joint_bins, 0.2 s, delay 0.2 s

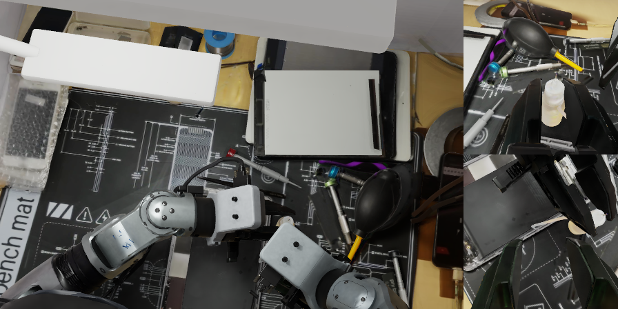R joints -21 -81 19 -44 58 47 20, 199 -124 86, 27 50 -82, 88 -47 0, 34. L joints -37 13 -37 -1 -11 28 -36, 253 -121 71, 18 -92 -34, -98 -20 1, 17. Camera 121 -73 819, 27 5 -96, 19 -98 0

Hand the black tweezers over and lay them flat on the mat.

96 142 153 153 100 126 160 105 136 136 142 111 123 138 133 4
